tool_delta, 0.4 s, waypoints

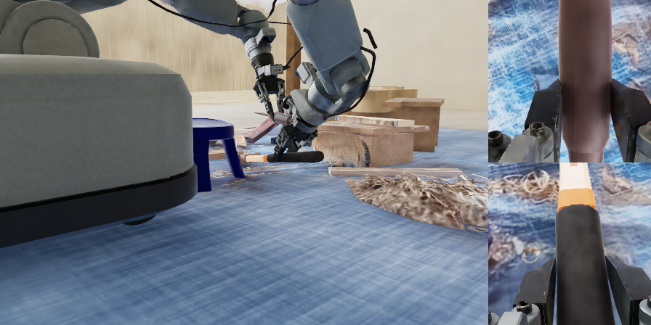R 91 199 1110, -36 71 61, 85 -1 52, 32. L 95 116 1285, 23 87 -42, -93 7 -37, 26. Camera 245, 0 19 98, 100 0 0

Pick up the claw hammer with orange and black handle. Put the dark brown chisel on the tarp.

R476515518500499501468 L484490457502496508474
